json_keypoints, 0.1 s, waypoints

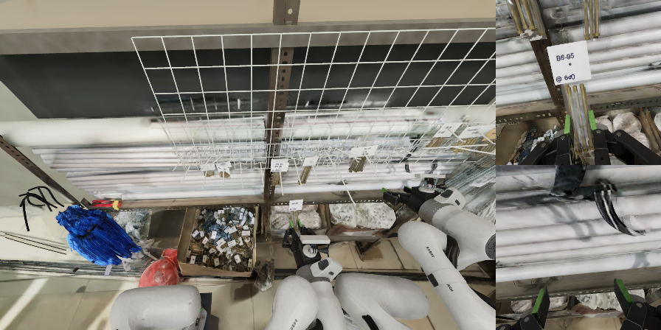R 348 -548 696, 84 -1 -54, 0 -100 3, 88. L 230 -121 676, 98 4 -20, 4 -100 -2, 25. Camera -75 59 1370, 66 -2 -75, -4 -100 -1
{"right": {"points": [246.9, -546.5, 760.3, 347.6, -494.0, 694.1, 348.2, -601.5, 697.0]}, "left": {"points": [113.1, -126.4, 700.6, 231.3, -143.3, 675.7, 229.5, -98.8, 676.6]}}

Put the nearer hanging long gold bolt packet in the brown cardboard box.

{"left": {"points": [108.7, -104.9, 692.0, 223.3, -104.4, 654.8, 221.7, -84.4, 655.6]}}
